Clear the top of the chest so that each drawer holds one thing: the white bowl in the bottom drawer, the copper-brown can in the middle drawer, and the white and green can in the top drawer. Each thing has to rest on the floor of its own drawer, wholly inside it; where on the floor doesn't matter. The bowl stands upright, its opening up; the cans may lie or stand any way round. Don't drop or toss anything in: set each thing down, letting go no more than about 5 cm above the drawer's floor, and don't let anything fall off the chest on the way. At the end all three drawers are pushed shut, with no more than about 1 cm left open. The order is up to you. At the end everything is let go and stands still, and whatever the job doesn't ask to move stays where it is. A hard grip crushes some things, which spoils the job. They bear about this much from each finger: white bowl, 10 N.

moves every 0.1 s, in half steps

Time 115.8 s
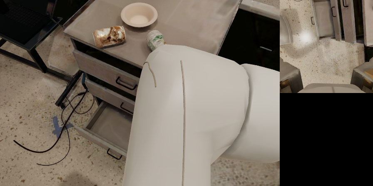C559 R511598287491595531439519423163e471561187

R500500500509490491460
R501500502517482482460
R502498495520480478460
R500498496520480478460
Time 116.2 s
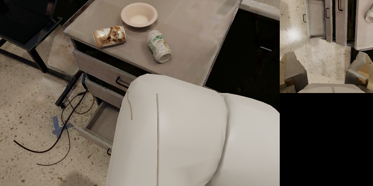C559 R512598288498591542454536419110e466560181

R499498494520480478460
R499498494520480478460
R499498494520480478460
R499500494520480478468
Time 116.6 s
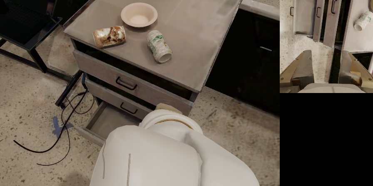C559 R512598288505583556475555421049e457560173

R501500493511490487483
R501500493501498497495
hold
hold
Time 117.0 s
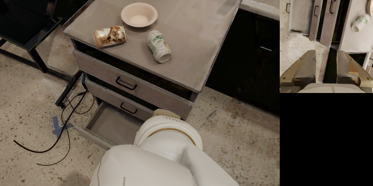C559 R512598287506581558479558421039e456560172

R505502522e516500514
R523508581502498499500e560502554
R535518663504494498500e609508612
R528534739504488495500e636520674
